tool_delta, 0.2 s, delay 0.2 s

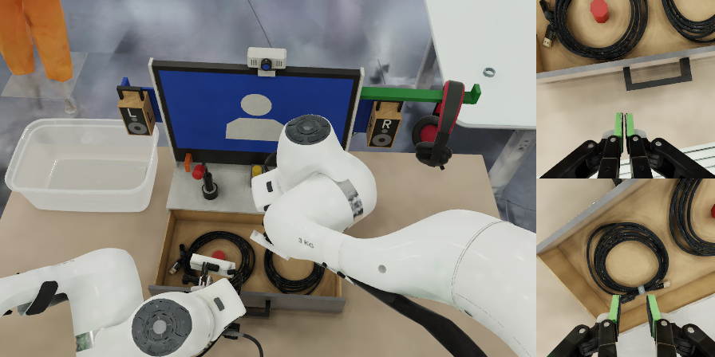R 60 888 484, 0 100 0, -83 0 55, 29. L -109 913 305, 6 94 34, 98 0 -19, 2. Camera 1009, 0 82 58, 100 0 0

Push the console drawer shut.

R497454490500501500501 L501545515502493491499
